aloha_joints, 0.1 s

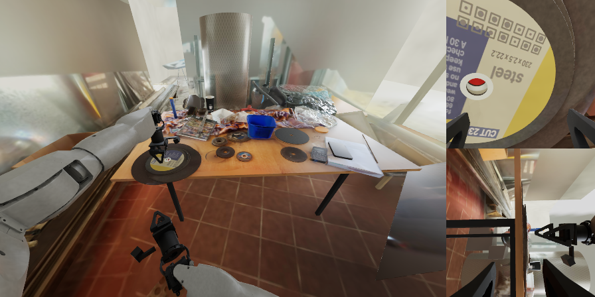R joints -17 -5 68 99 78 -34 12, 447 312 -2, 80 60 -2, 2 -1 100, 43. L joints 80 41 -78 -51 -10 20 99, 734 381 64, -18 -3 -98, -97 -18 18, 89. Torso joints -520. Base. Camera 154 58 532, 81 1 -58, 0 -100 -1
[1.394, 0.715, -1.364, -0.898, -0.169, 0.354, 1.734, 0.99, -0.295, -0.094, 1.195, 1.720, 1.356, -0.591, 0.202, 0.48, -0.520, 0.000, 0.000, 0.000]

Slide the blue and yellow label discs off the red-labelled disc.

[1.425, 0.699, -1.414, -0.863, -0.136, 0.332, 1.731, 0.99, -0.300, -0.088, 1.195, 1.716, 1.368, -0.591, 0.202, 0.45, -0.520, 0.000, 0.000, 0.000]
